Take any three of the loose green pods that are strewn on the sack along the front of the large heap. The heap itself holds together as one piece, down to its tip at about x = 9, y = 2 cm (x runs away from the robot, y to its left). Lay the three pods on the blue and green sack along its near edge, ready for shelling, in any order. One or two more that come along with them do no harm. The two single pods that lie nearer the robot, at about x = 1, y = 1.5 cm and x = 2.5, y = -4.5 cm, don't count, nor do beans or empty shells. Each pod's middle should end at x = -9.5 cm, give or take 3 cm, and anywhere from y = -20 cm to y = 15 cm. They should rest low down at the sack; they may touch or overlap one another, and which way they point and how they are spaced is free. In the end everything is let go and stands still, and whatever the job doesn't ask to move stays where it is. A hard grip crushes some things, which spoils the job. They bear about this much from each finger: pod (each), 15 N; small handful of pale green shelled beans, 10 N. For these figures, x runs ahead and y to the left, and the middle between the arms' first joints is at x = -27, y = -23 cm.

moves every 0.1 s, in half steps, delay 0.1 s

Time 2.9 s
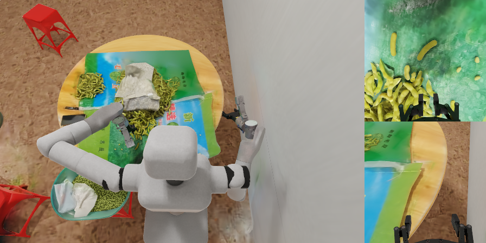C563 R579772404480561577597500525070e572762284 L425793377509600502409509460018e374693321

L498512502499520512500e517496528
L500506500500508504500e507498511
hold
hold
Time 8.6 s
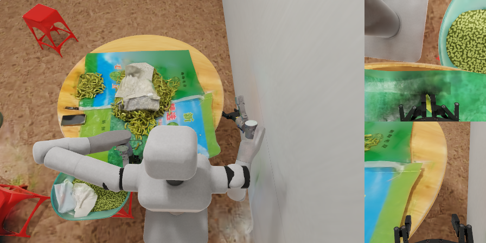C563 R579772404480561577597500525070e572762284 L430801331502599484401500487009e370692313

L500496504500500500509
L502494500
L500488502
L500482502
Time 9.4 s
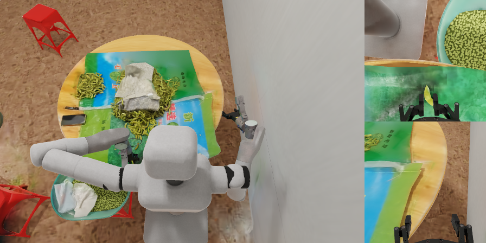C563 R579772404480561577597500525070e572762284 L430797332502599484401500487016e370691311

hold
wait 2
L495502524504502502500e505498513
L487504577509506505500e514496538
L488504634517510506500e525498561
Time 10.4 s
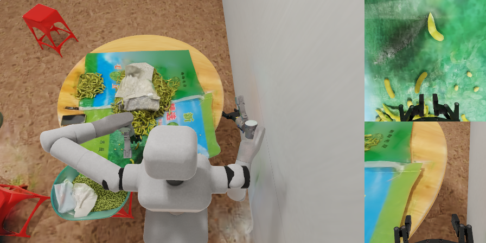C563 R579772404480561577597500525070e572762284 L431796366499600499400499494015e376691325

L505502507
hold
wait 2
L502514498
L502524496
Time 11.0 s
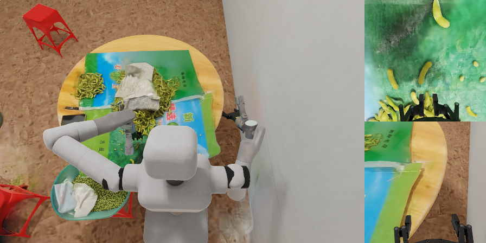C563 R579772404480561577597500525070e572762284 L432796369500600500400500494015e377692327

L500524496
L498524496e512490516
L498524498e514486518
L495516505
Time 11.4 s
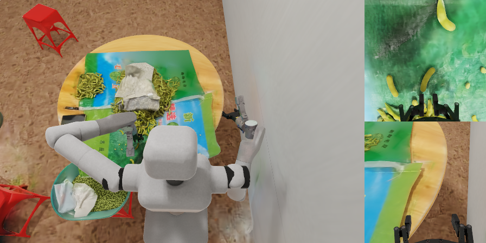C563 R579772404480561577597500525070e572762284 L433800368501600499400501494015e379693329

L497512510
L496508514
L497506512
L499502510
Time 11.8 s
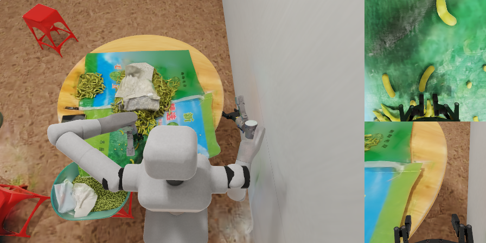C563 R579772404480561577597500525070e572762284 L432803370500600500400500494015e380692331

L499502508
L500504504500502500495
L500506502500502500495
L498504500500500500493
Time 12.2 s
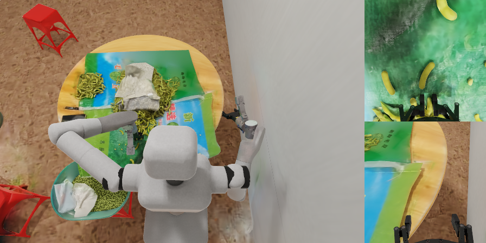C563 R579772404480561577597500525070e572762284 L433803371500600500400500495012e381692332

L496504500500500500494
L497494496e500490500
L497486490e497486494
L499478488
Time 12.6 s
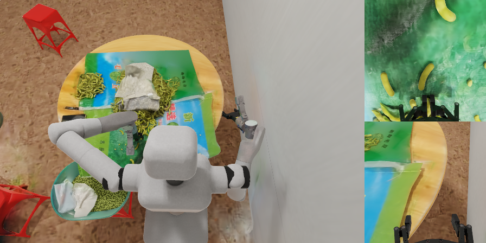C563 R579772404480561577597500525070e572762284 L432803370500600499400500495005e381691332

L500476486
L500474484500498500506
L500474484
L499484492
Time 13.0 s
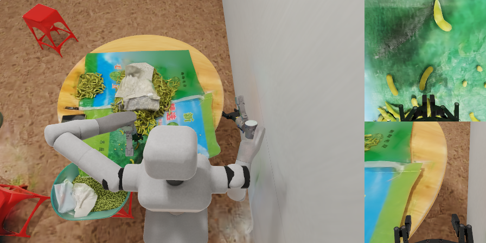C563 R579772404480561577597500525070e572762284 L433798367500600499400500495005e379689329

L498494498
hold
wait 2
L493500493500496500500e495500491
L475502475498486500500e480506469
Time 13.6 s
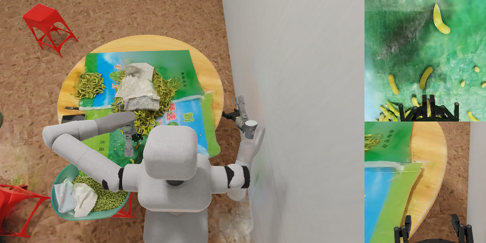C563 R579772404480561577597500525070e572762284 L432797366500600499400500494005e377689327

L458504451496474500500e465516439
L448508427492464499500e454526412
L453508408488458497500e454532394
L464508395489454495500e462534383
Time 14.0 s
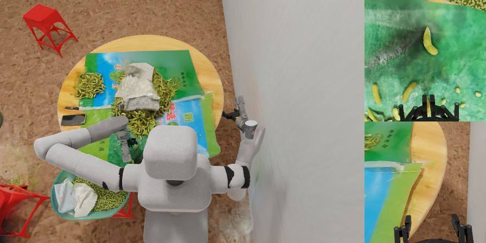C563 R579772404480561577597500525070e572762284 L423798355500600496403499475005e371692314

L481506393487456492500e474534382
L495502407489462493500e485534393
L503500428491470493500e494528415
L506500450493482495500e499518445
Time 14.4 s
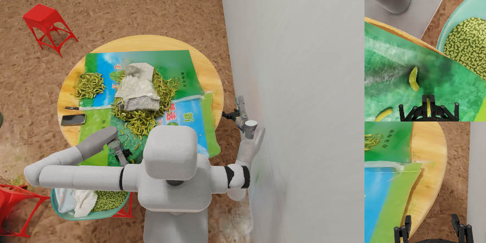C563 R579772404480561577597500525070e572762284 L420799336507599488414500448005e366699293

L506500483498492498500e501508478
hold
hold
hold
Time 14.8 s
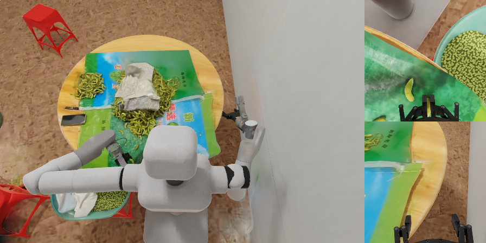C563 R579772404480561577597500525070e572762284 L420799331509599487417500444005e366700287

hold
L500506500
L498512498
L497516494
L497512494
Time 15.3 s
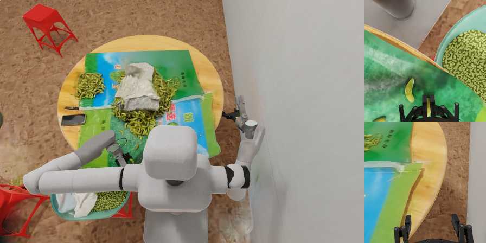C563 R579772404480561577597500525070e572762284 L420800332509599488418501443005e366700288

L498508496
L498508498
L498506498498500500519
L498502498498500500519
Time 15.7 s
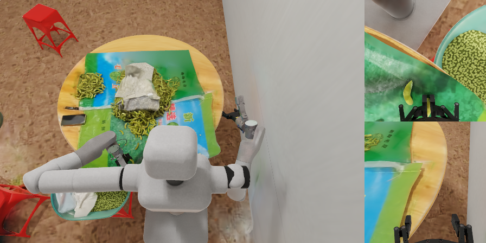C563 R579772404480561577597500525070e572762284 L420801331509599487418500443007e366700288

L500498498500500500514
L500496498
L500488500
L500482502
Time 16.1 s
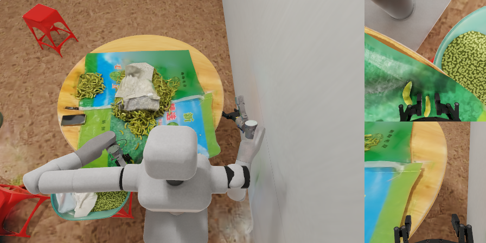C563 R579772404480561577597500525070e572762284 L420801331509599487418500443023e366700288

L503478506
L505476511
L505484509
L501494506
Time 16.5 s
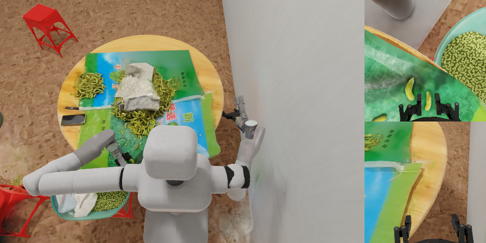C563 R579772404480561577597500525070e572762284 L421797331509599487418500443023e366701286

hold
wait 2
L503498510500496500500e500496514
L512498534500486498500e499486540
L526498568502474496500e503476573
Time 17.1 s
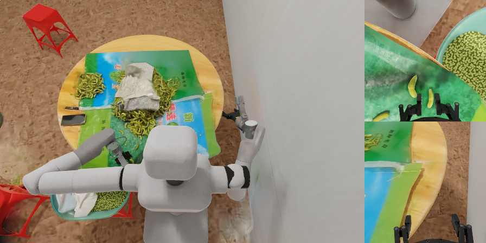C563 R579772404480561577597500525070e572762284 L421796333510599487419500442023e366700287

L540498600505464495500e510472600
L558496624509460493500e522472619
L566492641513458495500e533474625
L576490638513460495500e546484622
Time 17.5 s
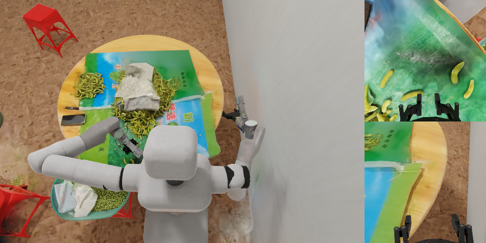C563 R579772404480561577597500525070e572762284 L432795355519598496440508420023e369695308

L579494616510466497500e550492607
L568496587508474499500e546498584
L546500550504484498500e530500550
L518502518e513500522
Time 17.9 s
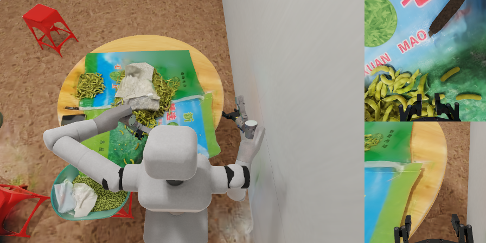C563 R579772404480561577597500525070e572762284 L446793376521598507461515409023e377693327

L504504502
hold
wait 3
L502512498
L506522499
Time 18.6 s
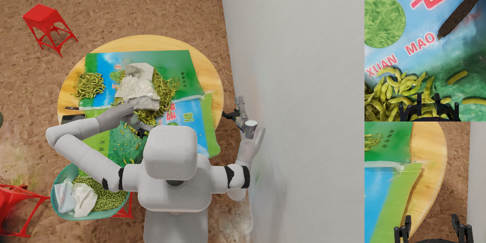C563 R579772404480561577597500525070e572762284 L448794378521597508463516409023e379693330

L505524495
L502522496e512490516
L500522498e514486518
L498512502
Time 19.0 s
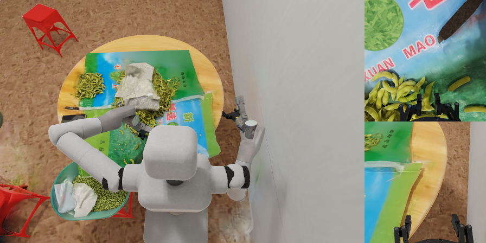C563 R579772404480561577597500525070e572762284 L449798377521597508463515408023e380693332

L498508500
L500506500
L500506498
L502506496
